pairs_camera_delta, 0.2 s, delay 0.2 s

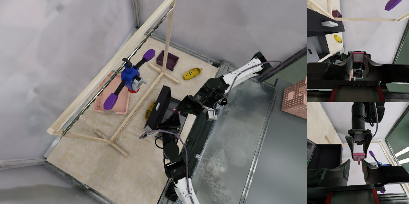R 123 43 742, -67 69 -26, -3 -37 -93, 41. L 99 60 724, -4 -92 39, 0 -39 -92, 40. Camera 1007, 0 -31 -95

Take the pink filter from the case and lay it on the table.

R: position x=+1 y=-6 z=-15 rotation rx=-1.0 ry=-0.9 rz=+0.3 grip=-1 | L: position x=+1 y=+1 z=+1 rotation rx=-0.1 ry=+0.2 rz=+0.5 grip=-40
